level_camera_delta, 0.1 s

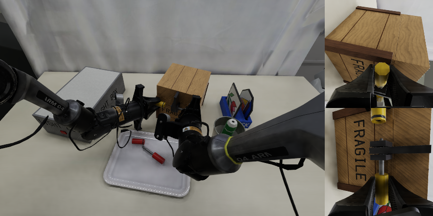R 88 379 335, 11 39 91, 16 -91 37, 17. L -17 384 382, 77 23 60, 10 -97 23, 18. Camera 492, 1 73 68, 100 -1 0

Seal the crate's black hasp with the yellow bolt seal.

R489500504500501500483 L500500500500500500482
